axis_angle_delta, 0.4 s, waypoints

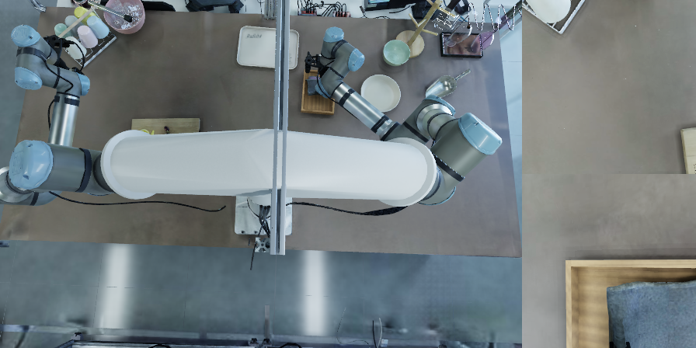R 551 -260 67, -36 2 -93, 93 -6 -36, 9. L 457 807 288, -2 3 -100, -8 -100 -3, 88. Camera -183 14 1632, 20 0 -98, 3 -100 1

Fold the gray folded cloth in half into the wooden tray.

right position: 4.4 -0.2 1.8; rotation: 0.13 0.99 0.00 7.1; gripper: 0.0
